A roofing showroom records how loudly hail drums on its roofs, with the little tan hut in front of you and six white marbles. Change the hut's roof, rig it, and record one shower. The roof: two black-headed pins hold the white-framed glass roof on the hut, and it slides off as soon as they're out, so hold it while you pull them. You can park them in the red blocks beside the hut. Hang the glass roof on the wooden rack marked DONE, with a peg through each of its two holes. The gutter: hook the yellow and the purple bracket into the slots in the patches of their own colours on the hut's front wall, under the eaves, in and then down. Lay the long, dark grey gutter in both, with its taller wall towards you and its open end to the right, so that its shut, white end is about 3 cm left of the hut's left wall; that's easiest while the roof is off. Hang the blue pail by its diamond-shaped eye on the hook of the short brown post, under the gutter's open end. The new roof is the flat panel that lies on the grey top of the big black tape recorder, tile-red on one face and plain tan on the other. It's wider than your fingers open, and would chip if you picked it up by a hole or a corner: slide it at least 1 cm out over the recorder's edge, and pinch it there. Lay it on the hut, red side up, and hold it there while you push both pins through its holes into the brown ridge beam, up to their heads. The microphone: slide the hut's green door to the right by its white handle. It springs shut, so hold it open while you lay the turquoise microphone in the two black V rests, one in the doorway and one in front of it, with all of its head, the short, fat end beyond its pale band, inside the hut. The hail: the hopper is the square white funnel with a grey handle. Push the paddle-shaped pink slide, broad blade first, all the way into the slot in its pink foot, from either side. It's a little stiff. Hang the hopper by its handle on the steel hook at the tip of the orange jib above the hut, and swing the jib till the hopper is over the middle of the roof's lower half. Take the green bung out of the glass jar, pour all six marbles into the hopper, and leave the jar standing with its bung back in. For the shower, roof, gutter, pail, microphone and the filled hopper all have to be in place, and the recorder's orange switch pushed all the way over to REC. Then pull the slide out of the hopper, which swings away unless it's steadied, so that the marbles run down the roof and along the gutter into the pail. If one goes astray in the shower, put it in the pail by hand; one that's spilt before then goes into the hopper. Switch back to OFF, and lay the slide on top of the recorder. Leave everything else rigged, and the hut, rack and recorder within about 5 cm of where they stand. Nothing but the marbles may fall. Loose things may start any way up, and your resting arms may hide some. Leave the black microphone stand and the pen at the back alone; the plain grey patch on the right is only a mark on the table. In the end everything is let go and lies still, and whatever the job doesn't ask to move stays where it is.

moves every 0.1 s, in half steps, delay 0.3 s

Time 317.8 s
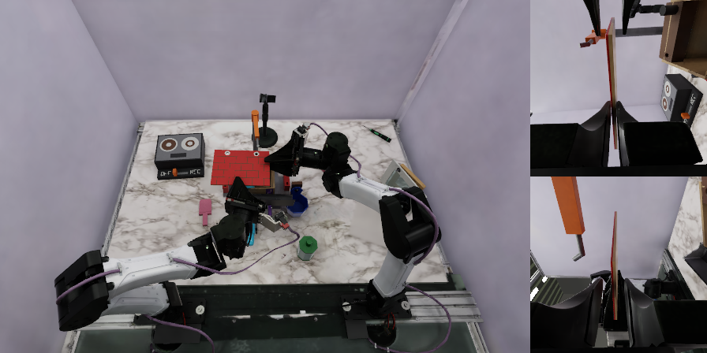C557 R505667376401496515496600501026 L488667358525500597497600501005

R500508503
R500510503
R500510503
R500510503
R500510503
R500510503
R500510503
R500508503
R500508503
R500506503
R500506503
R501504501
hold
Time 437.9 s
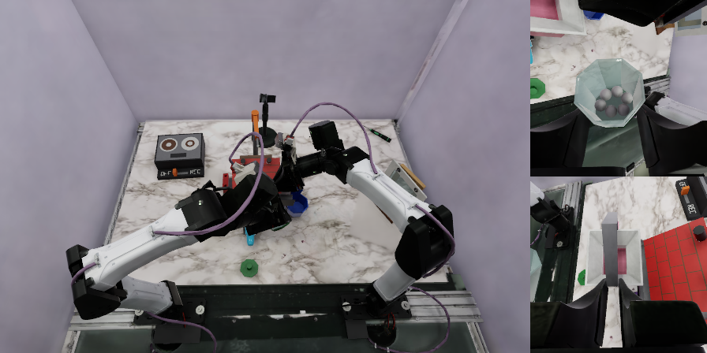C557 R508675359407536490497521598012 L514669330547571552581442506054

L504520504
L503516497
L503512495
L502510493
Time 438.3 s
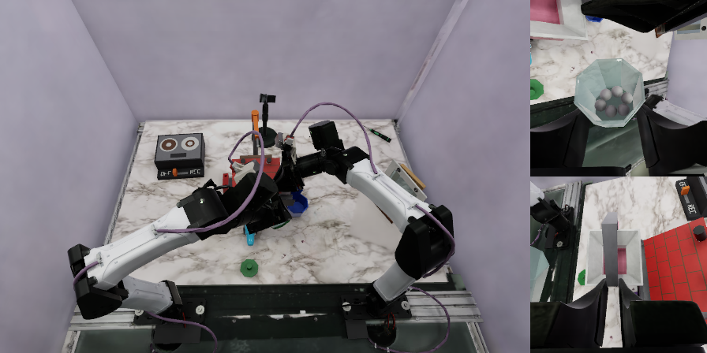C557 R508675359407536490497521598012 L514670331547572552581441508054

L502512493496504498490
L501512492497504500490
L501512492496504501490
L501512492496504501490
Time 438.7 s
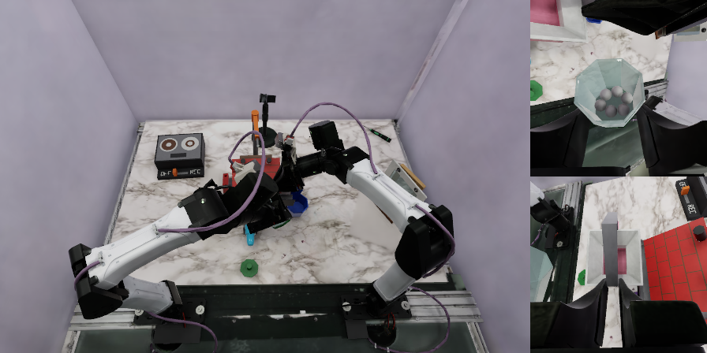C557 R508675359407536490497521598012 L515671332547571552580441509054

L501510492496504501490
L501510492497504500490
L499510490497504500490
L499508490497506500490
L498510491497506500490
L498510491497506500490
L499508490497506500490
L499508490497504500490
L499508490
L498508491
L498508491497506500490
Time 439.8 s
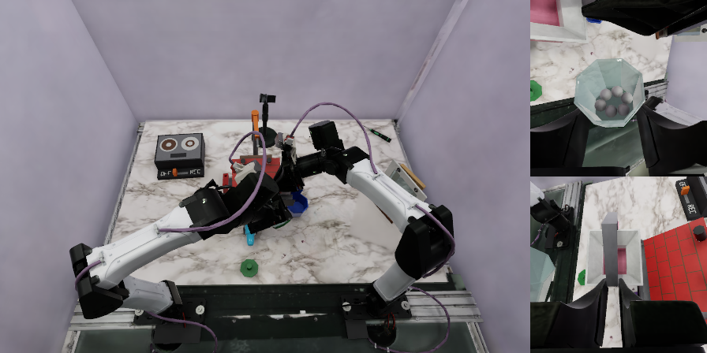C557 R508675359407536490497520598012 L515671332547572552580441509054

L499508490497506500490
L499508490497506500490
L499508490497504500490
L499508490
L498508491497506500490
L498508491497506500490
L499508490497506500490
L499512487494506500490
L501518483493508501490
L500518482493508501490
L500516484493508501490
L500514484494508500490
L499506490497506500490
L497502497500502500490
L497500497
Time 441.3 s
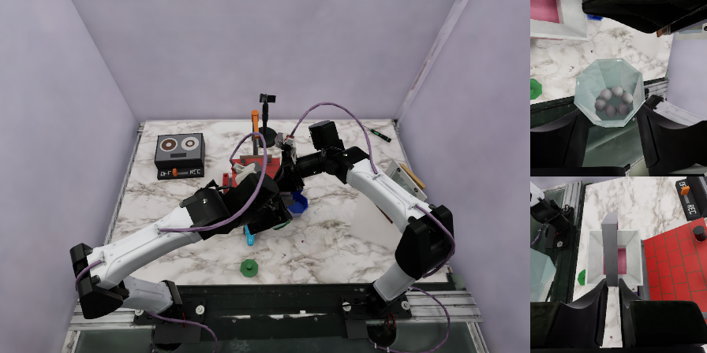C557 R508675359407536490497520598012 L515672331547572551580441509054

L497500497
L497500497
L497502497
L497500497
L497502497
L497500497
L497500497
L497500497
L497500497
L497500497
L497500497
L497500497
L497500497
L497500497
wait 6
